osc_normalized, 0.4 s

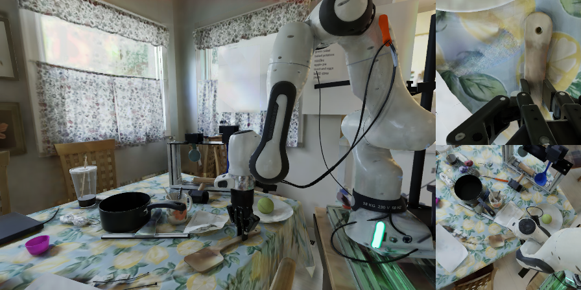R 387 69 16, 0 0 -100, -81 59 0, 22. Camera 262 710 423, 30 -94 -16, -95 -30 -2

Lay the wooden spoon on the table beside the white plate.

[0.000, 0.000, 0.000, -0.013, 0.012, -0.003, 0.08]
